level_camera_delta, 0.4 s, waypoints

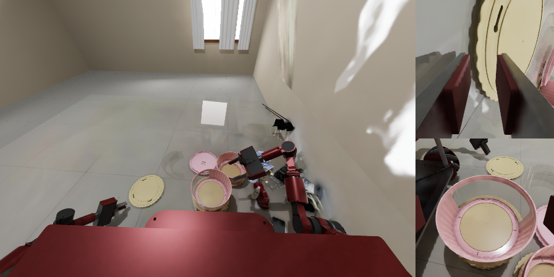R 133 605 396, -84 53 -9, -11 0 99, 92. L -555 923 335, 46 65 61, 39 -76 52, 19. Base. Camera 974, 0 69 73, 100 0 0

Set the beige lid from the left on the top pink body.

R500500500500500500499 L518528524501500500499 B500500500
